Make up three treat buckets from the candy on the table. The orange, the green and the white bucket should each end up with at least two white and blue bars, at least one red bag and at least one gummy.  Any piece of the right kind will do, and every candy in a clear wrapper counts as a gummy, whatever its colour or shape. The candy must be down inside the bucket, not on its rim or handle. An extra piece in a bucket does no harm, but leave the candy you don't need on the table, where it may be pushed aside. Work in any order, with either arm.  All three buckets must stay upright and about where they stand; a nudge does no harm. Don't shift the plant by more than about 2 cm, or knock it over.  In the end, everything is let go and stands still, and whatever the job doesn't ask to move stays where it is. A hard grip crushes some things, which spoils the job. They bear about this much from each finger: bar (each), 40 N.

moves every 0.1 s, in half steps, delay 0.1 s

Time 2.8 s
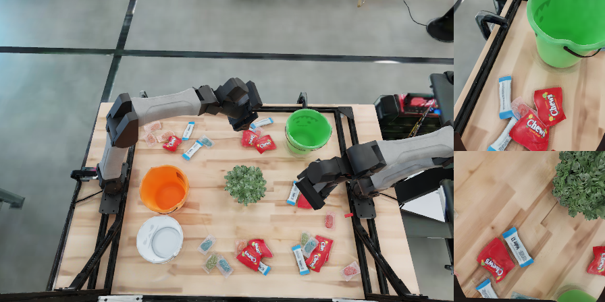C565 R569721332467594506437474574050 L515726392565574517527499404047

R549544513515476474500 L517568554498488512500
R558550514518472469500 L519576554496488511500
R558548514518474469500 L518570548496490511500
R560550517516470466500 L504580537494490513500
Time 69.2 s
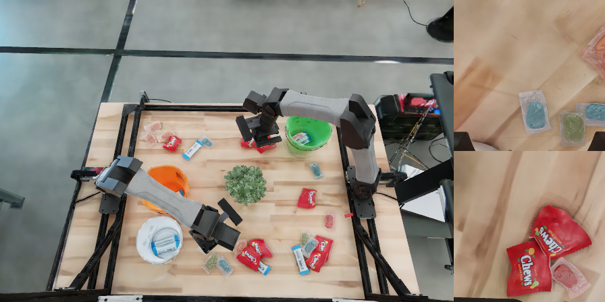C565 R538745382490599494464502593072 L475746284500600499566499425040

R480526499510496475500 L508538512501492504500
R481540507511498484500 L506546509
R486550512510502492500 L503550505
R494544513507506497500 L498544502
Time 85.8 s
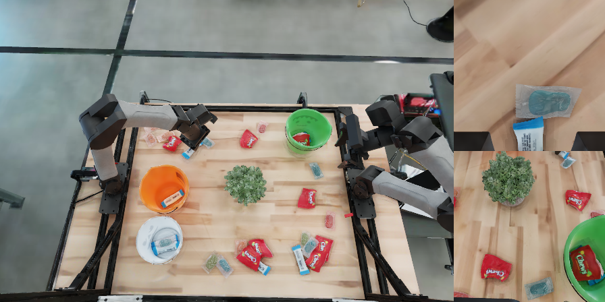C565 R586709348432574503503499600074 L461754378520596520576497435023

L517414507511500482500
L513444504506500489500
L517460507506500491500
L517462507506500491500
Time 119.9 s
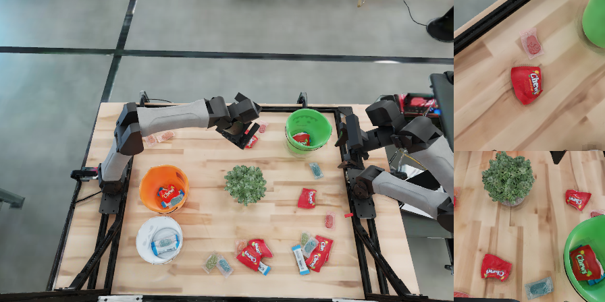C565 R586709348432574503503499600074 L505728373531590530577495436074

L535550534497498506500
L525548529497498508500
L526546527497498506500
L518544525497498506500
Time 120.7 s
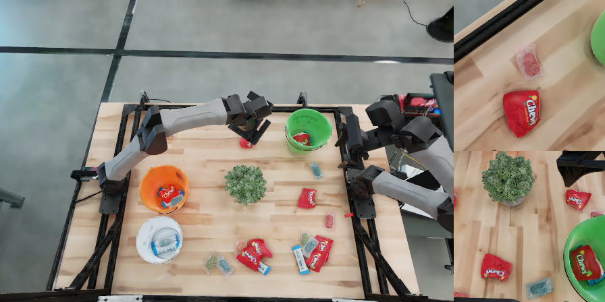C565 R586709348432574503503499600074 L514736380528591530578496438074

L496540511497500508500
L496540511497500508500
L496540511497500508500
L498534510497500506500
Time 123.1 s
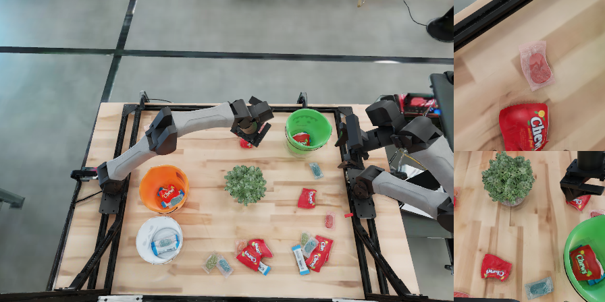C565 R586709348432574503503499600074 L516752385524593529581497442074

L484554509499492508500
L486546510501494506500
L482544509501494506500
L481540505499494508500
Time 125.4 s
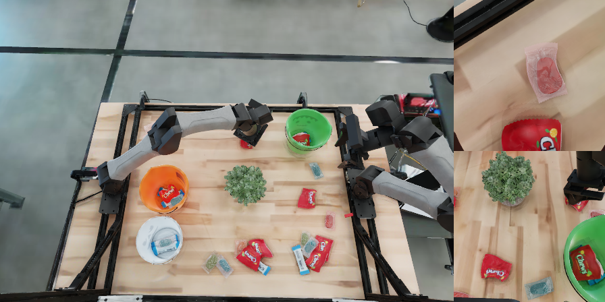C565 R586709348432574503503499600074 L515757387522592531583499444049

L515384505508500477500
L519386505508500477500
L519398507508500479500
L515420505505500483500
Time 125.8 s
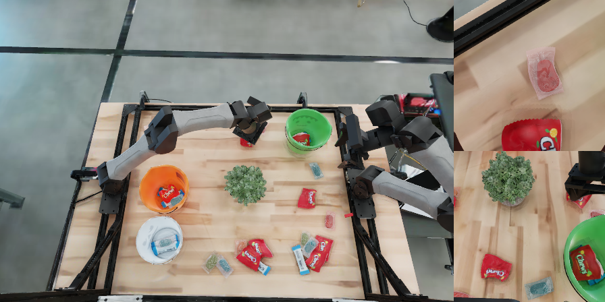C565 R586709348432574503503499600074 L516751387526591533583496445049

L513436504504500487500
L511438504504500487500
L513438504504500487500
L511440504504500487500
L510450502504500490500
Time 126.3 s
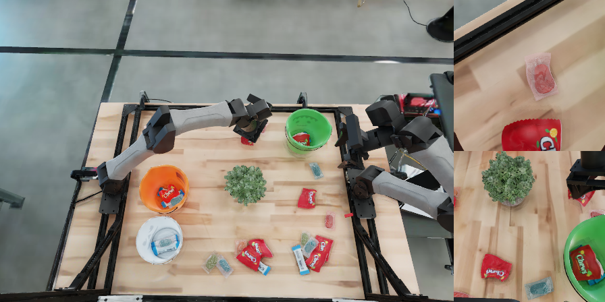C565 R586709348432574502503499600074 L516748387527590533583495445049

L508470501501500494500
L504494501
L500506500
L500508500
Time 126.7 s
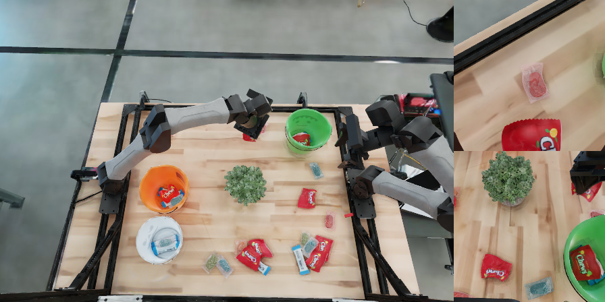C565 R586709348432574502503499600074 L517742387531589534583492444049

L500508500
L500506500
L502508500
L500508500
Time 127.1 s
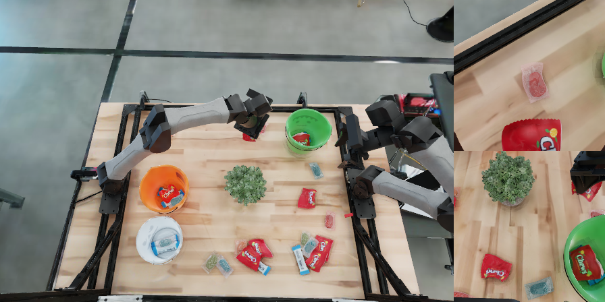C565 R586709348432574502503499600074 L517742387531589534583492444049

L500508500
L498512500
L498512500
L498512500
L498512500
L498512500
L498510500
L498510500
L498510500
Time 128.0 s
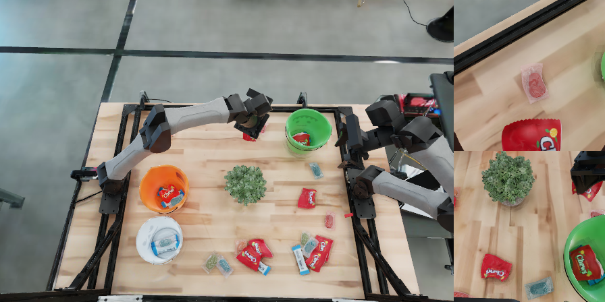C565 R586709348432574502503499600074 L518741387532589534583492444049

L500508500
L500504500
hold
hold
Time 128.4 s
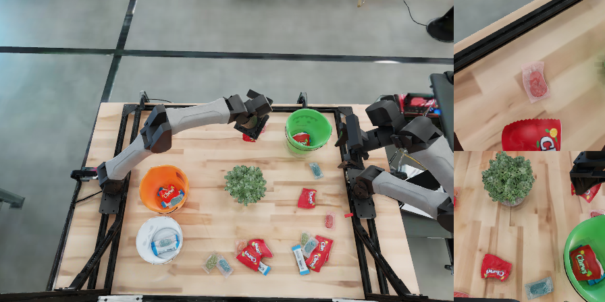C565 R586709348432574502503499600074 L517743387531589534583493445049

hold
L500496500
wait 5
L512464500503502492500
L526430501507504485500
L520398481504510487500
L507382461504516490500
L479404444500520502500
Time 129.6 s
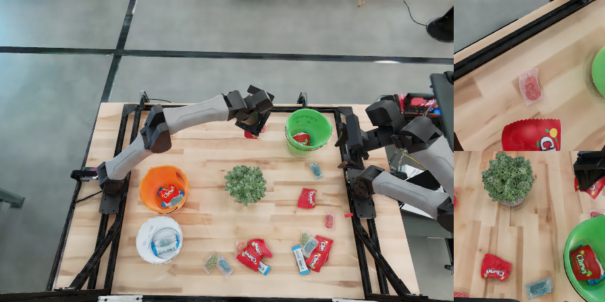C565 R586709348432574502503499600074 L518735387533588534582491444049

L465422433499522506500
L456424425497522508500
L462432439499518506500
L454444439499518506500
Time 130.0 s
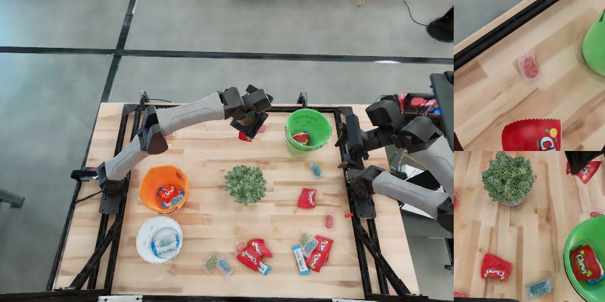C565 R586709348432574502503499600074 L512727380530591529579494438049

L446458436498518510500
L436460428496520511500
L448460436497518508500
L449458434497518504500
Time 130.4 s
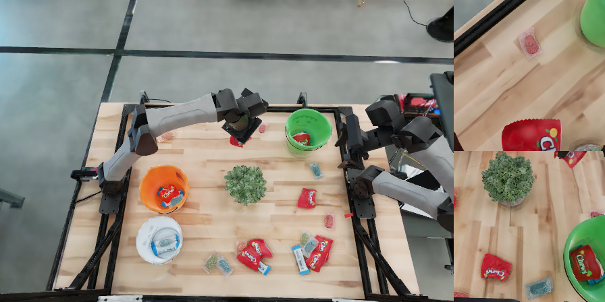C565 R586709348432574502503499600074 L504722370525594524574498433049

L445460431499518504500
L439462422499520504500
L453464435500518500500
L453466433500520498500
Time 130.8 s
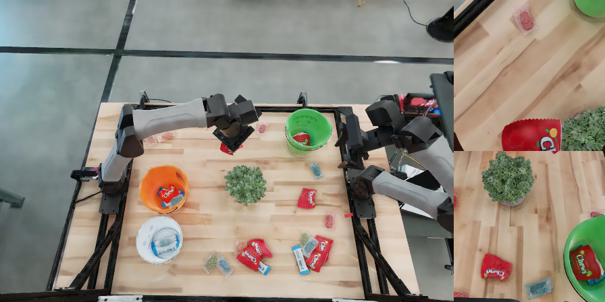C565 R586709348432574502503499600074 L496718361524595521569499428049

L449472432500520498500
L442472423500522498500
L455474433501520496500
L457476434501520496500
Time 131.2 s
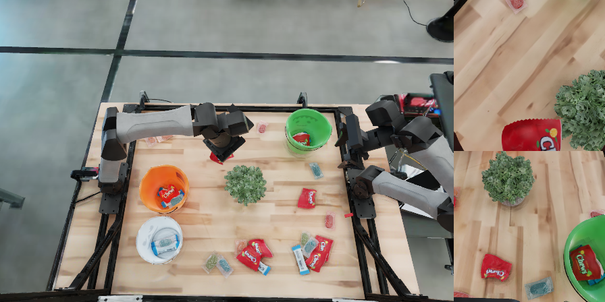C565 R586709348432574502503499600074 L488715351524595518563499422049

L453482433501518496500
L444486423503520496500
L455486435501518496500
L455486435501516494500
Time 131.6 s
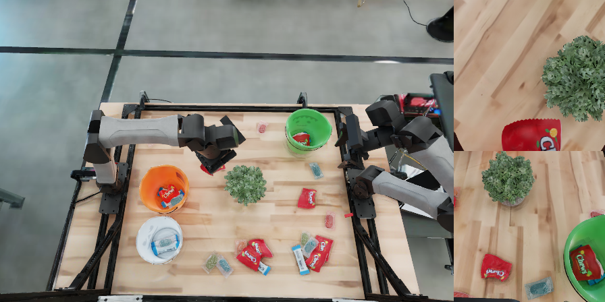C565 R586709348432574502503499600074 L481714340526595516555499416049

L453490435501514494500
L444494425503516496500
L456492439503512496500
L455494441503512494500
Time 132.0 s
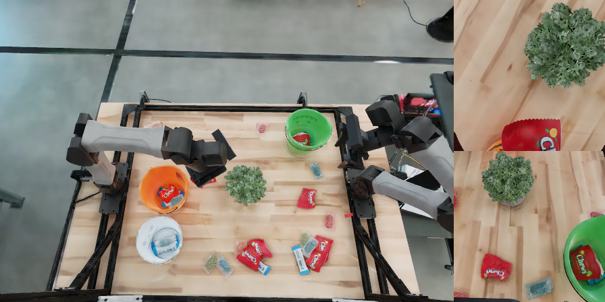C565 R586709348432574502503499600074 L475713331528595513548498412049

L452498441503510496500
L443500431503514496500
L453498445503510494500
L452498447503508496500
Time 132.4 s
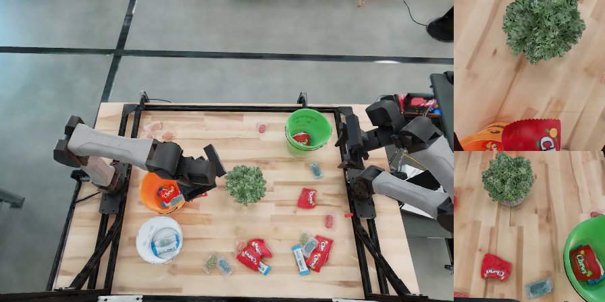C565 R586709348432574502503499600074 L468713320529595510541498409049

L449500444503508496500
L442504435503512496500
L448504450502508498500
L447506454502508498500
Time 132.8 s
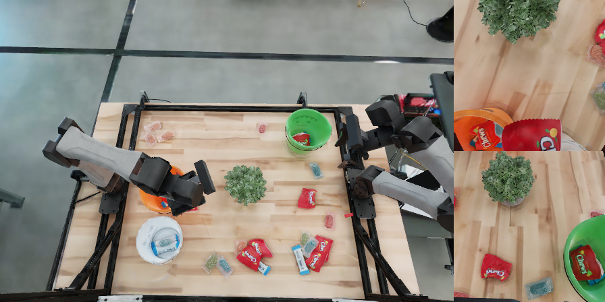C565 R586709348432574502503499600074 L461713308531595507533497406049

L444508452504508501500
L433512442504512503500
L445510454504508501500
L444518462504508503500
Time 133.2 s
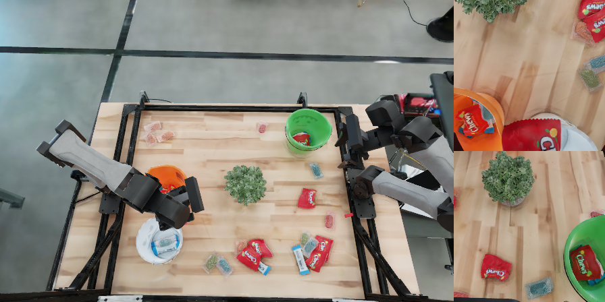C565 R586709348432574502503499600074 L453715298530595505526497403049

L439524463506510503500
L431530455507514505500
L443524466505510505500
L451542481507510507500
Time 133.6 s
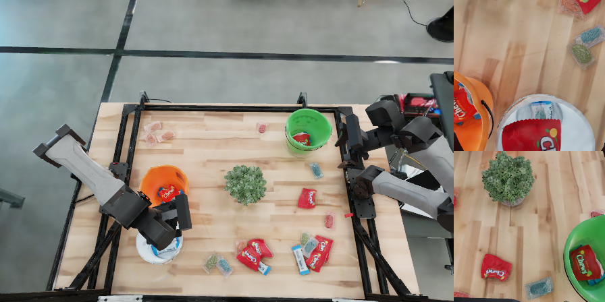C565 R586709348432574502503499600074 L445718289527596504518499402049

L452564494510510512500
L452570496510514514500
L467578494506512511500
L478588496503508507500
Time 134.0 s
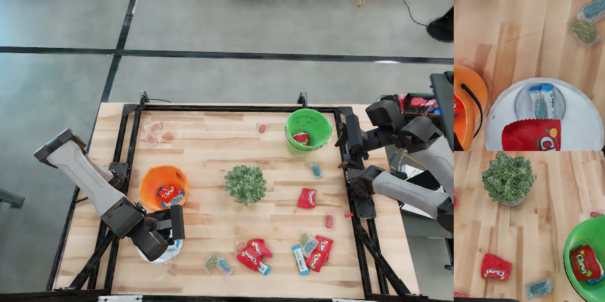C565 R586709348432574502503499600074 L440726288523597506514503401049

L482570501505506507500
L484562501503506505500
L495556491498506498500
L502552486495506495500
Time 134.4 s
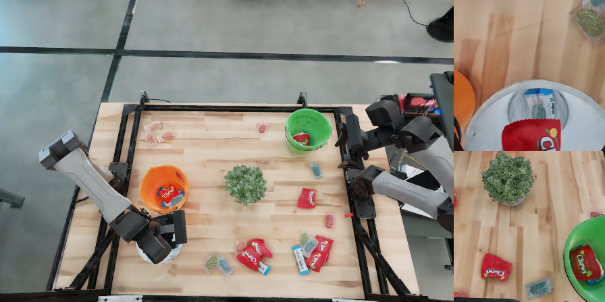C565 R586709348432574502503499600074 L440736287523597505514502401049

L502544486497506495500
L495528491498506498514
L488518500502506502510
L483514505504506503505
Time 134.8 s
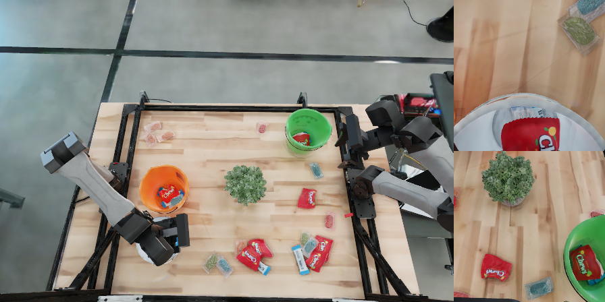C565 R586709348432574502503499600074 L443740284527596501514497401063

L483514503504506503500
L490496496500506500500
L498480489497506495500
L509442483493506493500
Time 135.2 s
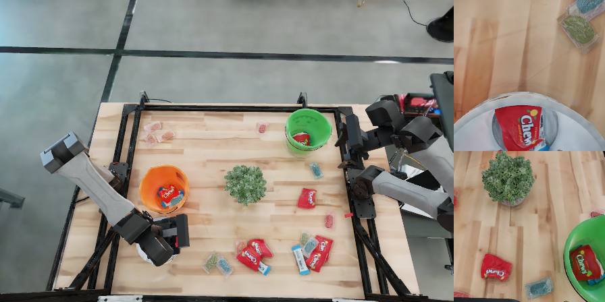C565 R586709348432574502503499600074 L443740284527596500513497401059

L518406477490506488500
L506384487489518484500
L487380506493528483500
L467396525497538481515
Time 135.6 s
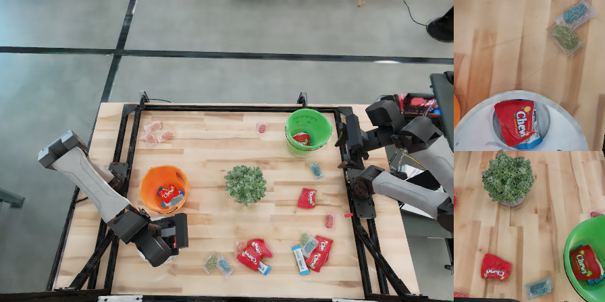C565 R586709348432574502503499600074 L442727284529596498508496400059

L465412528500544480515
L466426531500546476506
L466434535501548474500
L469448537503544472500
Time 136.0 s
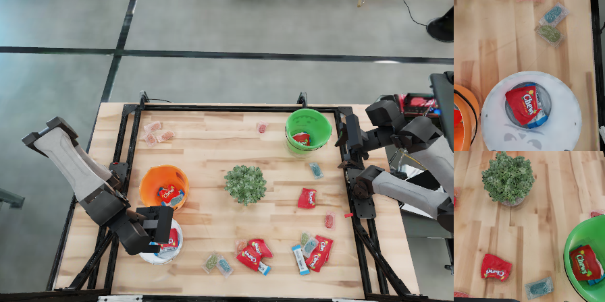C565 R586709348432574502503499600074 L437716287536593490490493401075

L468464541506538475500
L471482540511530482500
L475488536511526486500
L485496528510516490500
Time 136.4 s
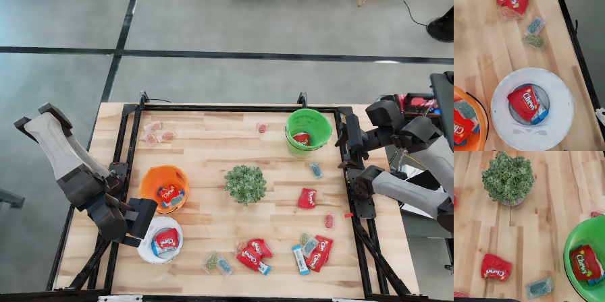C565 R586709348432574502503499600074 L433708291545587480470494405075

L490502521509510494500
L493506515509506495500
L494508513507504497500
L494508513506504499500
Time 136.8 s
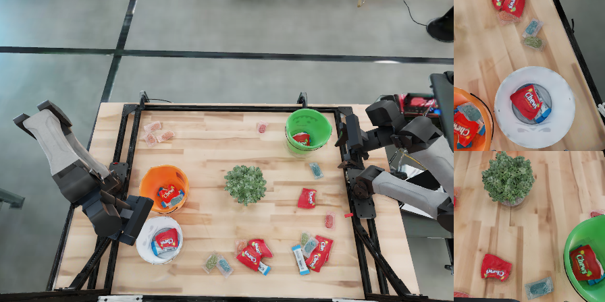C565 R586709348432574502503499600074 L432708292546586480467496406075

L494506513506502499500
L496502510
L499500506
hold
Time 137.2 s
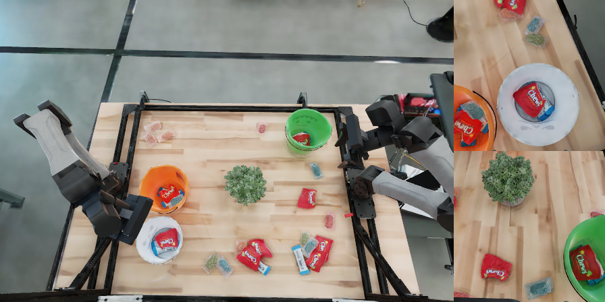C565 R586709348432574502503499600074 L432708293546587481466498406075

hold
hold
hold
hold
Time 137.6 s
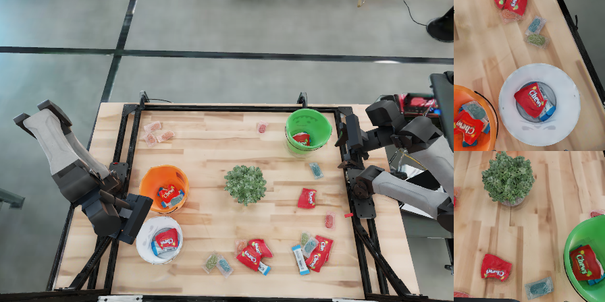C565 R586709348432574502503499600074 L432708294547587482465499406075

hold
hold
hold
hold
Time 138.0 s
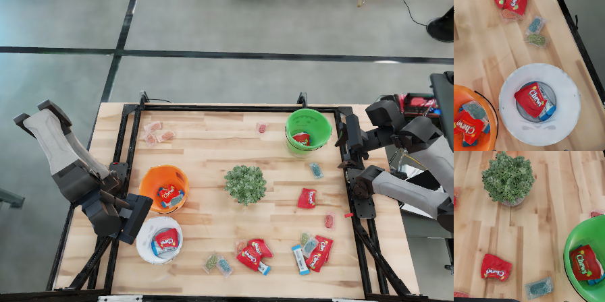C565 R586709348432574502503499600074 L432708294547587482465499406075

hold
hold
hold
hold
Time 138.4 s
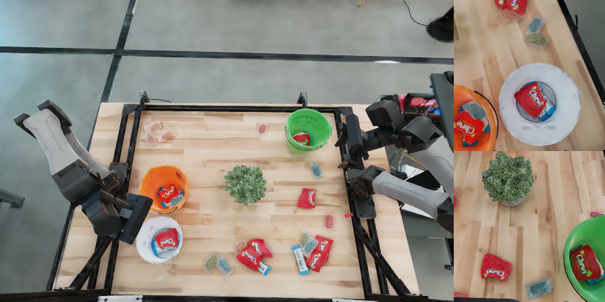C565 R586709348432574502503499600074 L432708294547587482465499406075

hold
hold
hold
hold
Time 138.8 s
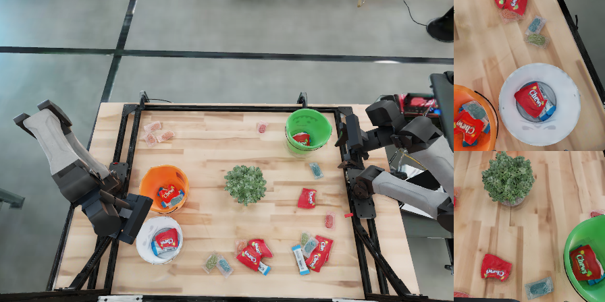C565 R586709348432574502503499600074 L432708294547587482465499406075

done
